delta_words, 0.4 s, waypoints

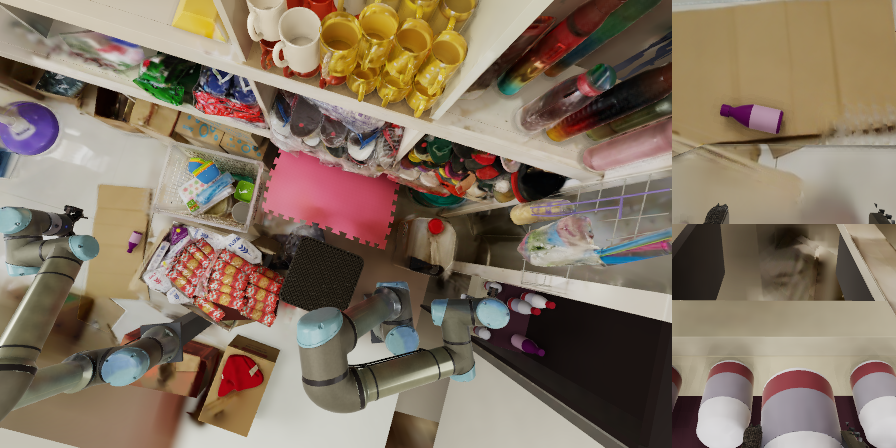R 589 982 -232, 48 87 -13, 27 -1 96, 38. L -925 1094 54, -21 98 0, 18 4 98, 67. Camera 1601, 4 100 6, 100 -4 0

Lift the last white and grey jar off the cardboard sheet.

R right 0 tipaway 0 close 38 L left 46 down 138 away 38 tipaway 3 ccw 28 tipright 4 close 1
